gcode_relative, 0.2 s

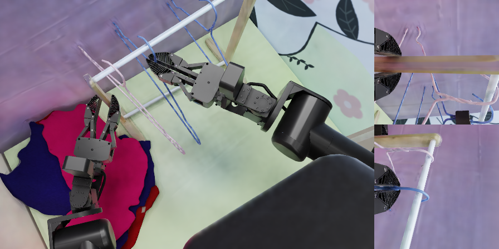R 439 -81 407, 89 46 -2, 46 -88 14, 4. L 475 50 296, 72 -69 0, -69 -72 -9, 25. Camera 155 33 968, 22 -16 -96, -59 -81 0

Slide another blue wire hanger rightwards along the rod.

T1 G91 G1 X0.6 Y-31.9 Z0.9 A-0.1 B-0.1 C-0.1 S0.0
T2 G91 G1 X0.0 Y0.0 Z0.0 A0.0 B0.0 C0.0 S0.0
